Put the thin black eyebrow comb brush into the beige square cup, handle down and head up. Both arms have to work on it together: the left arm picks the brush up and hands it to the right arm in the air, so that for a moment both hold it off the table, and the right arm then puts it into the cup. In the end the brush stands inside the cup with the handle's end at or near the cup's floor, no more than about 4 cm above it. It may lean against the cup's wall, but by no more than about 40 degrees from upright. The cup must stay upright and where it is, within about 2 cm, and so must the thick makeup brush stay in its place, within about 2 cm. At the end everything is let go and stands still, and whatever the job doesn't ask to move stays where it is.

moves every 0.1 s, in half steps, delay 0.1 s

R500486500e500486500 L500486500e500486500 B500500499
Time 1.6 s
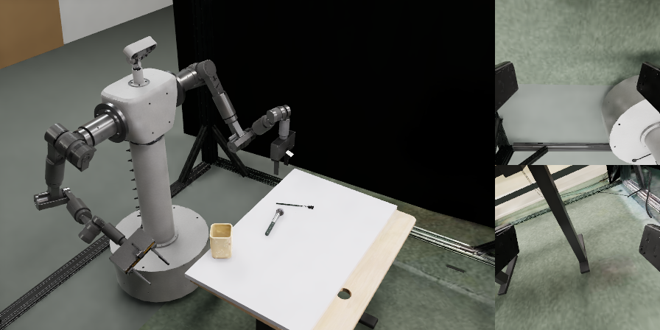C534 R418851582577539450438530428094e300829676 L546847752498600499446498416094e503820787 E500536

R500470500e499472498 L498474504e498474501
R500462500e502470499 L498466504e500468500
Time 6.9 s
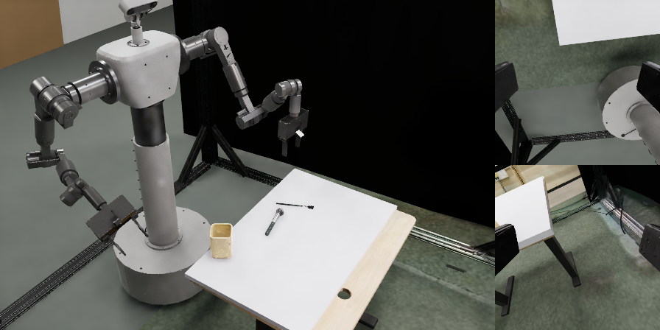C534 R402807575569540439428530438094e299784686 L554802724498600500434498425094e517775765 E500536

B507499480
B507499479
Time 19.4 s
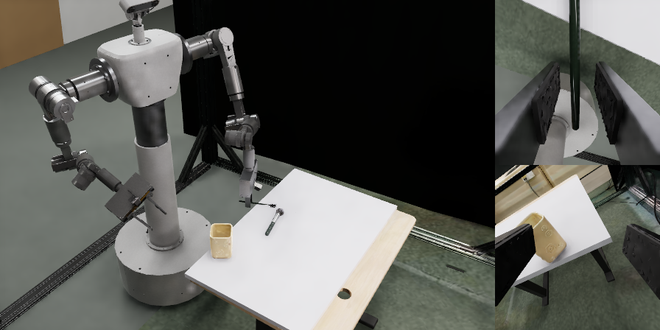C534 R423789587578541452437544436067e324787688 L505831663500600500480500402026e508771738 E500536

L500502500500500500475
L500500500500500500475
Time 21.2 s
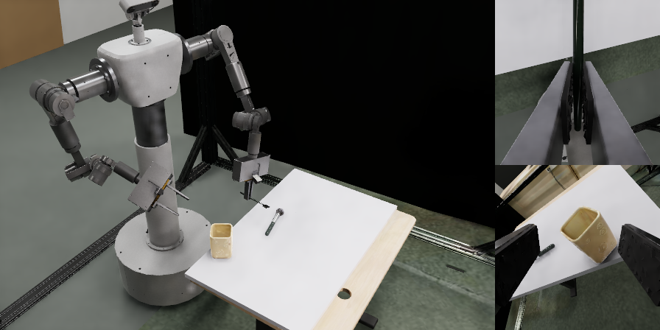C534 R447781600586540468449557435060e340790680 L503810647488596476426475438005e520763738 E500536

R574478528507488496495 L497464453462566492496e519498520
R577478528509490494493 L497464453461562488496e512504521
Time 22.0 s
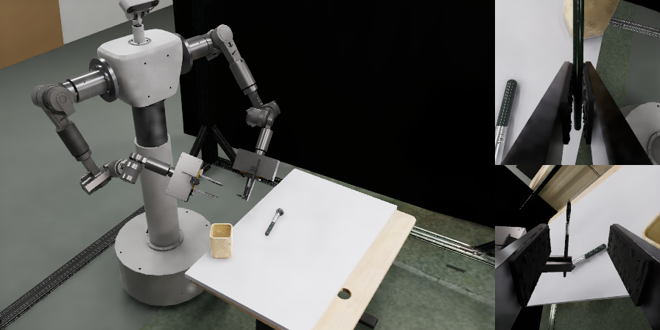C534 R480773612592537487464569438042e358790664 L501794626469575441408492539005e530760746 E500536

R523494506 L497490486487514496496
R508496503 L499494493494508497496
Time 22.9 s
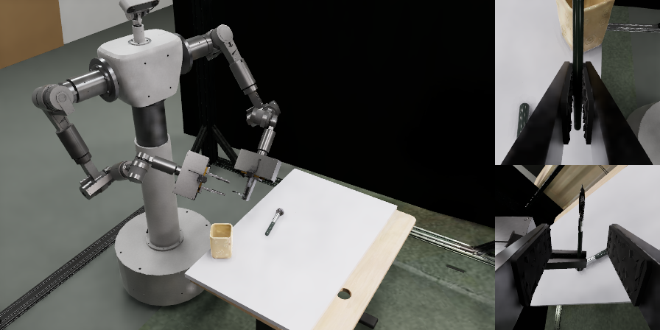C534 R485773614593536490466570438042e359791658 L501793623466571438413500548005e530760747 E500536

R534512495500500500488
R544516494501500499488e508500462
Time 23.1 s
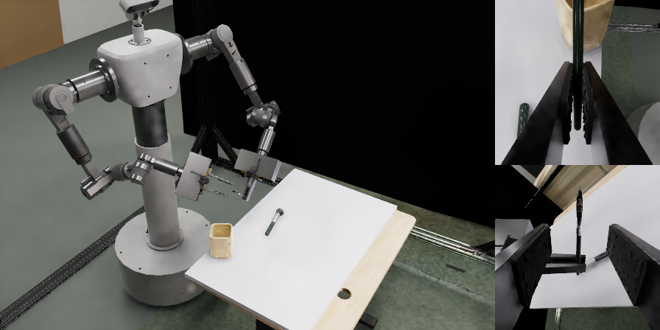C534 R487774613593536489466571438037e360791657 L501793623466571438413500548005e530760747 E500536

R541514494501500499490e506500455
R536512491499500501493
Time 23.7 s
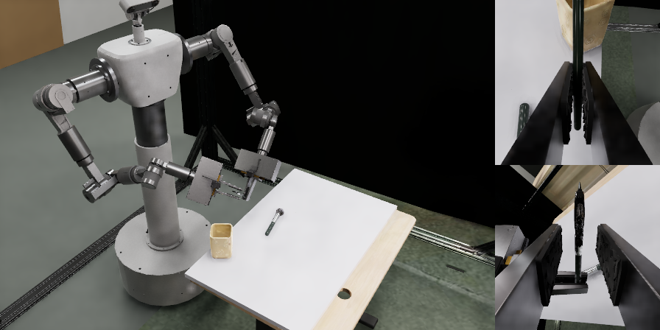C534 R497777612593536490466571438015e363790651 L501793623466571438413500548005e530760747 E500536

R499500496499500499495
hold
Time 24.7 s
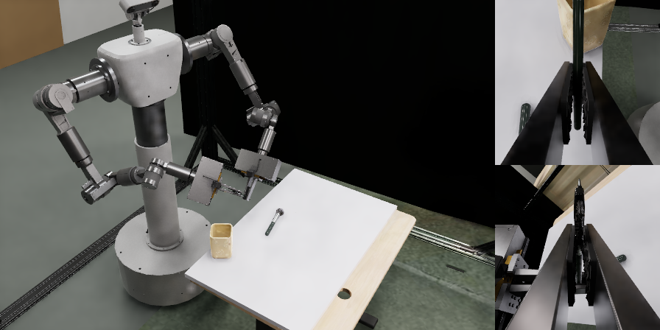C534 R497777611593535490466571438004e362790649 L501792623466571438412500548011e531760747 E500536

L500498500500500500506
hold
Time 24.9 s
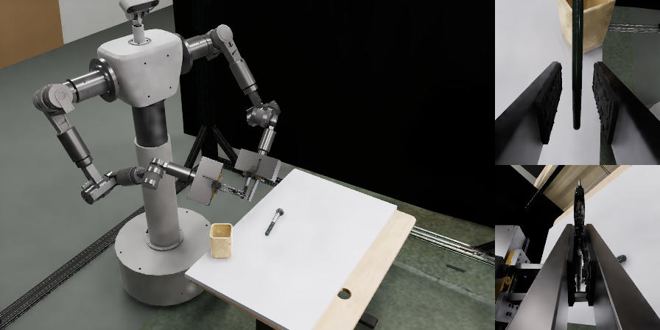C534 R497777611593535490466571438004e362790649 L501792623466571438412500548023e531760747 E500536

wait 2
R493488490493502507497 L505490509500500500506
R488476481484504512497 L510480519500500500506
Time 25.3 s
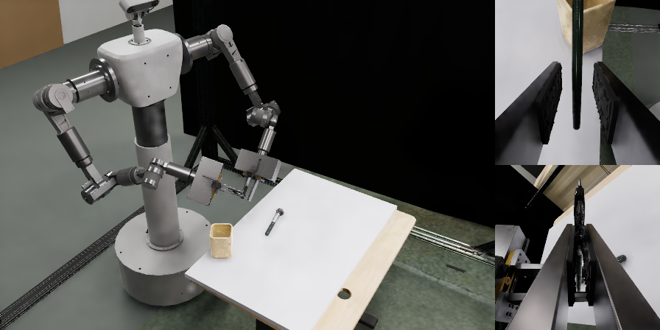C534 R497777611592536489465570437004e363790649 L501792623466571438412500548025e531760747 E500536

R478456460467506521497 L516466529500500500516
R467442443454508527497e546476433 L522456537500500500514
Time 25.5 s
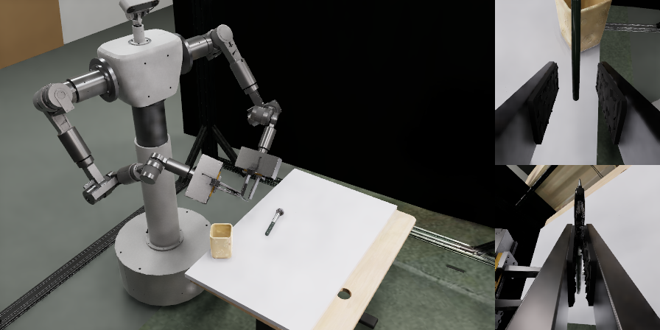C534 R494775608590541484460561432004e366789646 L502790626465571439413499549034e532760749 E500536

R463448436450510532497e544474424 L525454540500500500517
R460464430447510534497 L525454540500500500514
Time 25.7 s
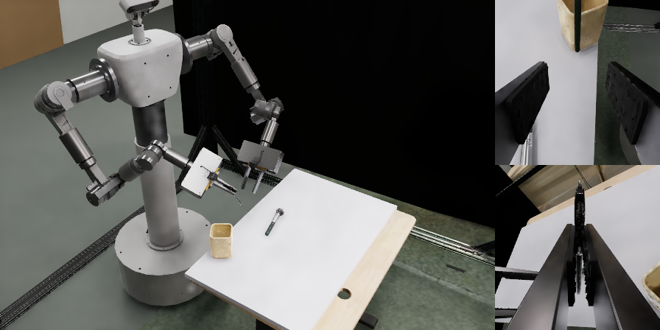C534 R491769602584547473452544424004e371787640 L504785630465571439413499549048e535758751 E500536

R466480439453508529497 L522458537499498499513
R470494446459508526497 L519462531499498499510
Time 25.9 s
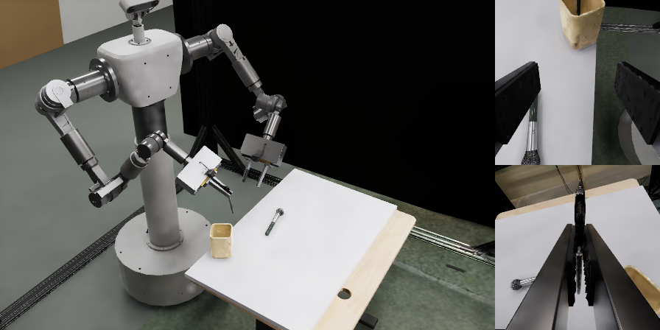C534 R487765595577551461445522419004e374784634 L506780634465571438413499548061e538756754 E500536

R479500464473506518497 L512476521500500500506
R488498479484504510497 L507486513
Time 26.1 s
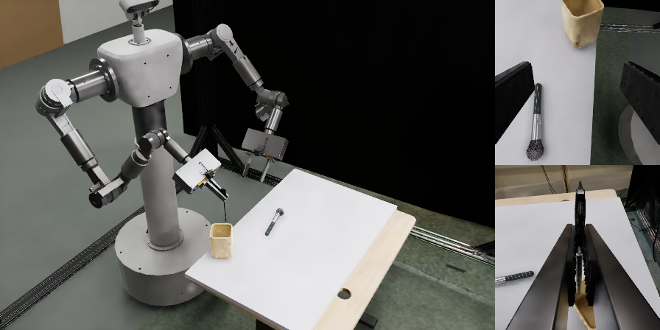C534 R484766590571552452442506419004e375783630 L508777637466571438412500548068e540755756 E500536

R494500491493502504497 L503492506
hold
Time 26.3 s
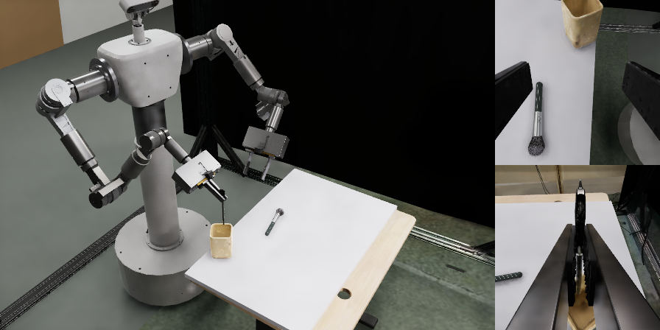C534 R483766588569551449441500420004e375783629 L509776638466571438412500548070e541755757 E500536

hold
hold
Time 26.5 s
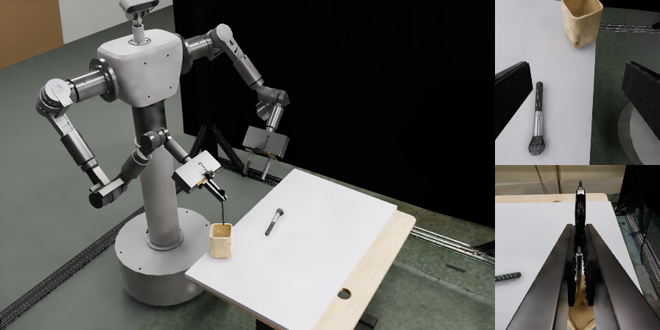C534 R483766588569551449441500420004e375783629 L509775638466571438412500548070e541755757 E500536

hold
R504518496501500501497
R506534492504500504497
R510560487508500509497
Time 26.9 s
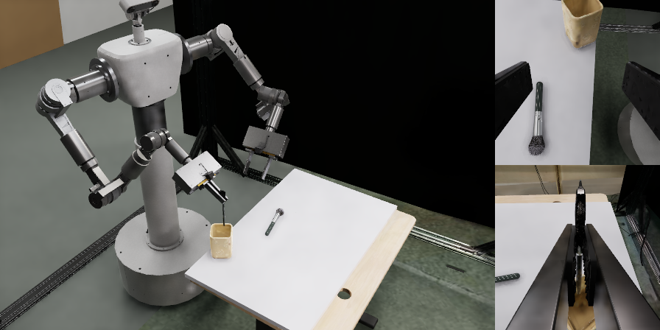C534 R483767587569552449441500420004e375783629 L509775639466571438412500548070e541755757 E500536

R514580483510500510497
R516582482511500509497
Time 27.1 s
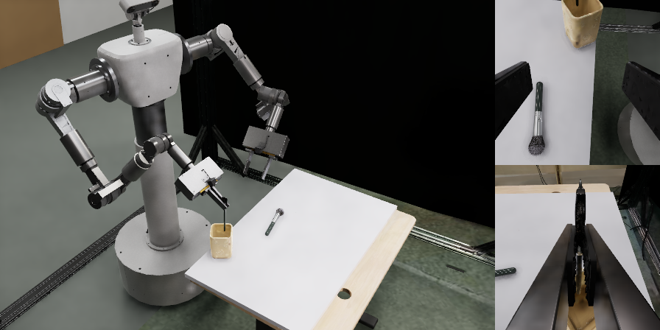C534 R485775586567556451441500419004e374783629 L509775638466571438412500548070e541755757 E500536

R514580483511500509497
R512568486508498509497
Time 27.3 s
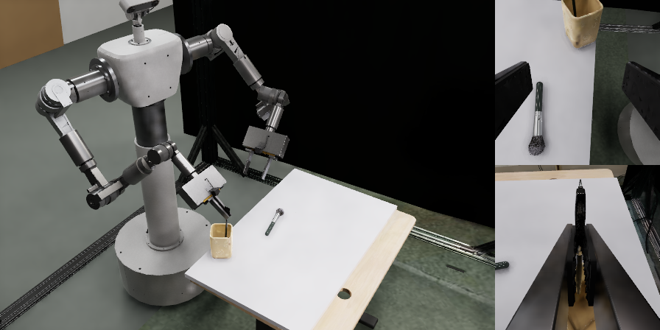C534 R487784584565560453441502419004e373784628 L509775638466571438412500548070e541755757 E500536

R510556487507498507497
R506536492506500506497
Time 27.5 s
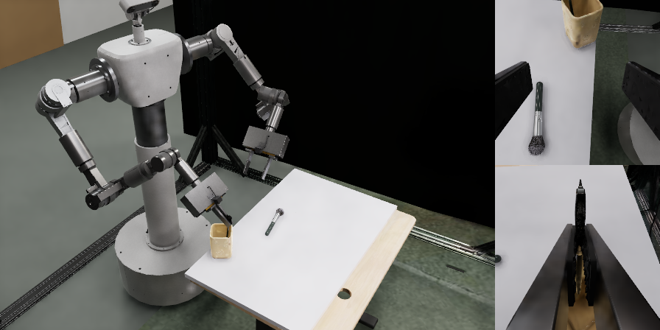C534 R488792583563564456441503419004e373784627 L509775638466571438412500548070e541755757 E500536

R504518496
R503506497
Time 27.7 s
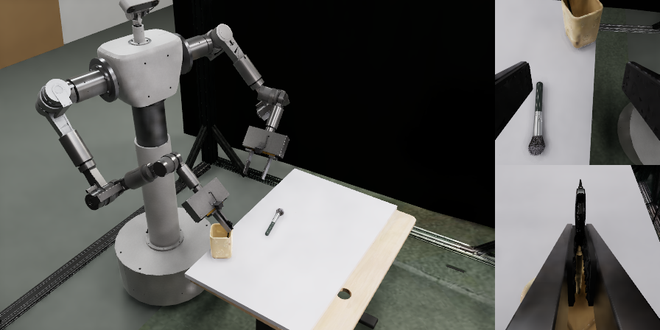C534 R488796582562566457441503419004e372784627 L509775638466571438412500548070e541755757 E500536

hold
hold
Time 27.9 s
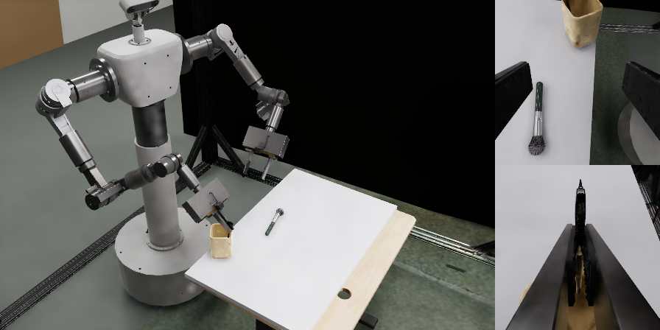C534 R488796582562566457441503419004e373784627 L509775639466571438412500548070e541755757 E500536

hold
R500502500
R500504500
hold
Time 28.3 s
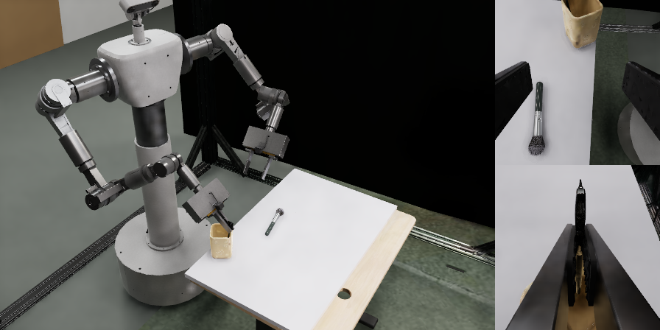C534 R489796582562565457441503419004e373784627 L509775638466571438412500548070e541755757 E500536

R500504500
R500504500
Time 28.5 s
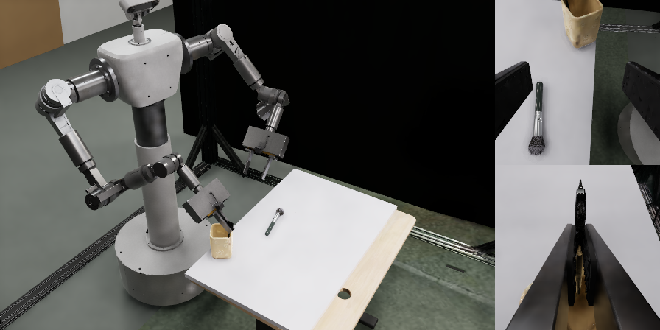C534 R489796581562565457441503419004e373784627 L509775639466571438412500548070e541755757 E500536

R500504500
R500504500
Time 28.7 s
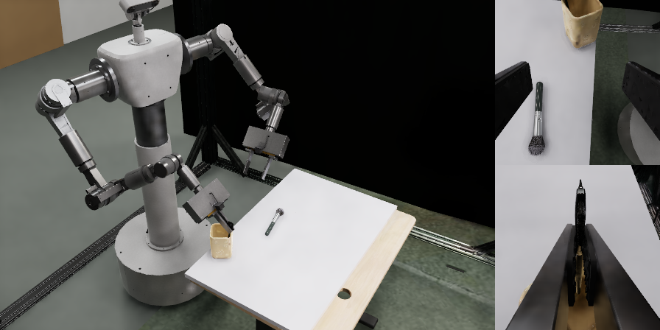C534 R489796581562565457441503419004e372784627 L509775639466571438412500548070e541755757 E500536

R500504500
R500504500
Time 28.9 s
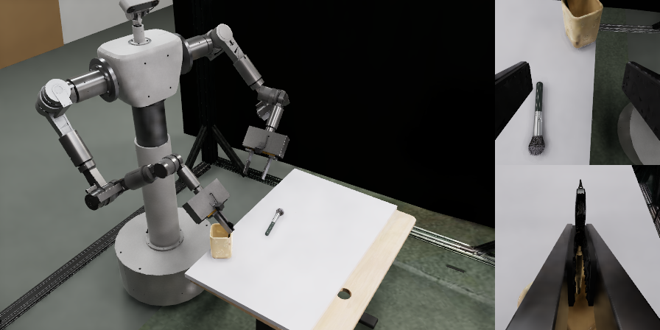C534 R489797581562565457441503419004e372784627 L509775639466571438412500548070e541755757 E500536

R500504500
R500506500
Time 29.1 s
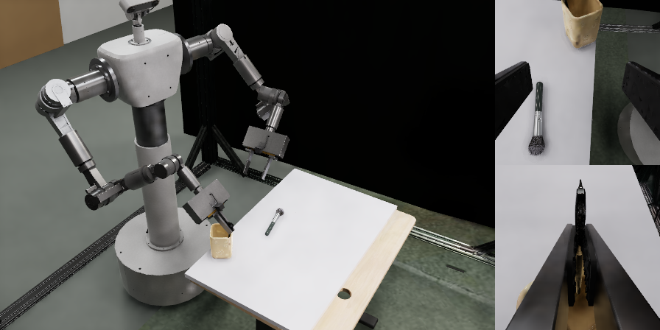C534 R489797581562565457441503419004e372784627 L509775639466571438412500548070e541755757 E500536

R499506499
R499504499
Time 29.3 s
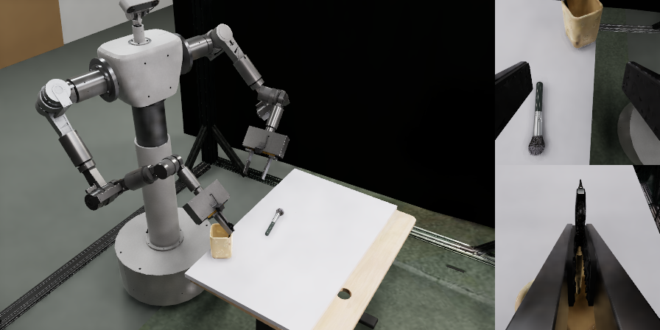C534 R489798581562565457441503419004e372784627 L509775638466571438412500548070e541755757 E500536

R500504500
R500504500
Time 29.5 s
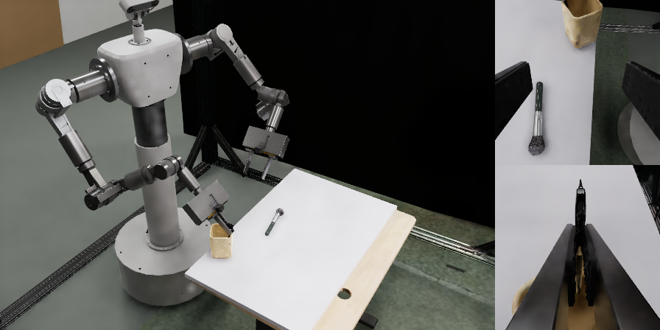C534 R489798581562565457441503419004e372784627 L509775638466571438412500548070e541755757 E500536

R500504500
R499504501
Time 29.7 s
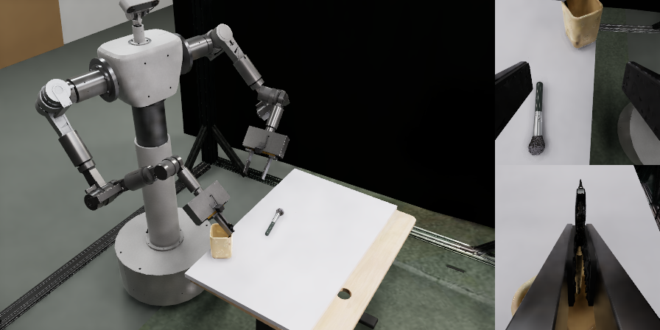C534 R489798581562565457441503419004e371784627 L509775638466571438412500548070e541755757 E500536

R499504501
R500500500
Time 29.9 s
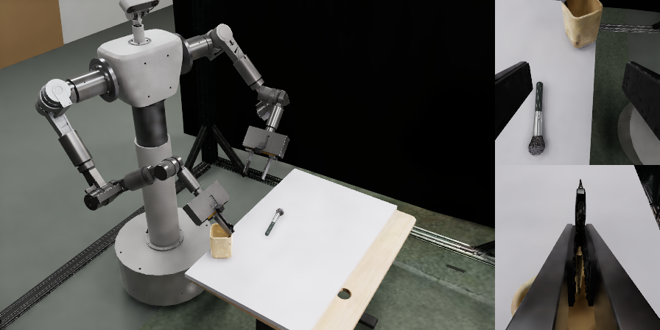C534 R489799581563565457441503419004e371785628 L509775638466571438412500548070e541755757 E500536

R500500500
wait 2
R500500500500500500517
R500500500500500500517
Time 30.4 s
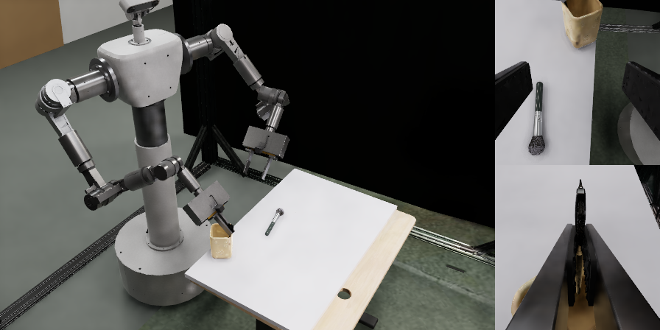C534 R489799581563565457441503419009e371785628 L509775638466571438412500548070e541755757 E500536

R500500500500500500505
hold
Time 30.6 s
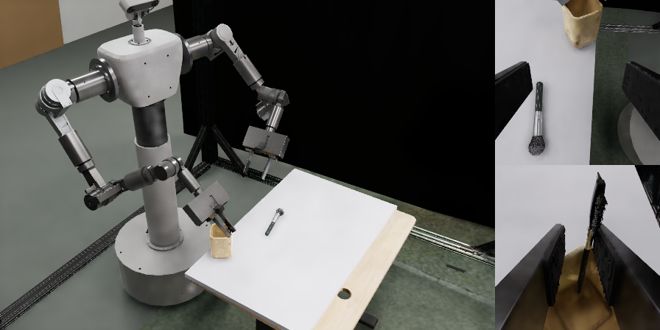C534 R489799581562565457441503419020e371785628 L509775638466571438412500548070e541755757 E500536

hold
hold
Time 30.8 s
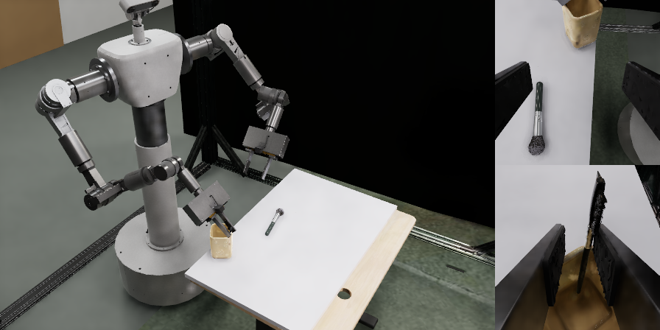C534 R489799581562565457441503419020e371785628 L509775638466571438412500548070e541755757 E500536

R494488503
R489478508
R479462515500500500509
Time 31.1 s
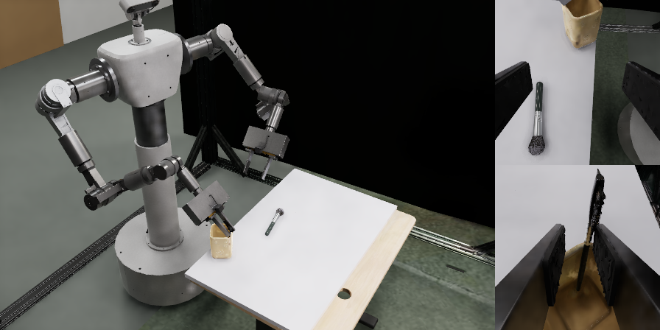C534 R488798582562566457441503419020e371785628 L509775638466571438412500548070e541755757 E500536

R470448521500500500509
R468442522500500500510
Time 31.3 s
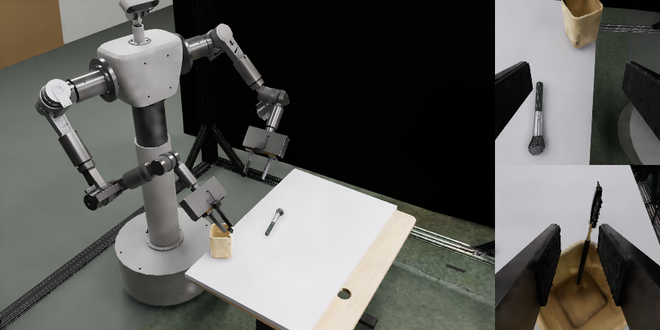C534 R485794584562566457441503419028e371785628 L509775639466571438412500548070e541755757 E500536

R467440523500500500508
R471444522500500500508
